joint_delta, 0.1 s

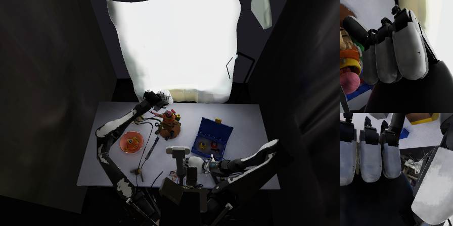R joints -65 -54 36 -27 35 -93, 219 -120 24, -16 3 -99, -22 -97 1, 49, tips 32 111 76, 35 37 82, 22 77 10, 38 76 -3, 52 74 -17. L joints 1 -80 85 11 44 85, 544 128 184, -27 21 -94, 73 -59 -34, 7, tips 33 -84 70, 34 -51 72, 21 -71 12, 36 -70 -1, 51 -70 -13. Camera -127 9 1200, 53 3 -85, 4 -100 -2

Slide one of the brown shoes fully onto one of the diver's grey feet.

R490483511511507489507t500499500i500501500 L500500500500500500497t500500500i500500500
